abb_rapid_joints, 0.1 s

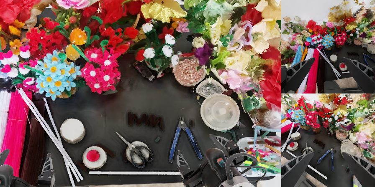R joints -124 -70 70 -101 3 11 -1, 267 -100 140, 70 32 -64, 43 -90 2, 82. L joints 150 -73 -100 -124 -14 13 -5, 239 261 241, 78 -11 -62, -14 -99 0, 81. Camera 100 34 1057, 31 -1 -95, -3 -100 0
T_ROB_R: MoveAbsJ [-124.5,-70.2,70.2,-101.2,2.7,10.6,-1.4], vmax, fine, tool0;
T_ROB_R: g_MoveTo 81.9;
T_ROB_L: MoveAbsJ [149.7,-73.3,-100.5,-123.9,-14.2,12.6,-5.2], vmax, fine, tool0;
T_ROB_L: g_MoveTo 81.3;

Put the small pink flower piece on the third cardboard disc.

T_ROB_R: MoveAbsJ [-125.1,-70.1,71.0,-101.2,2.9,9.6,-1.7], vmax, fine, tool0;
T_ROB_R: g_MoveTo 82.4;
T_ROB_L: g_MoveTo 82.4;
